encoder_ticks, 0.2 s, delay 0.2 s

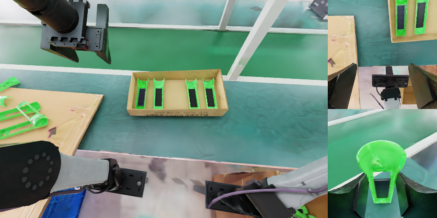R joints -52 140 92 49 -20 2, 459 -694 128, 85 -53 2, -53 -85 -2, 42. L joints 12 87 110 -87 5 9, 277 258 312, 44 1 -90, 3 -100 0, 87. Camera 23 28 549, 46 8 -88, 13 -99 -2
1461,3640,3094,2609,1822,2067,42,2182,3032,3298,1055,2100,2153,87

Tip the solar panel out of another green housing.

1449,3689,3008,2948,1825,2133,0,2182,3032,3298,1055,2100,2153,87
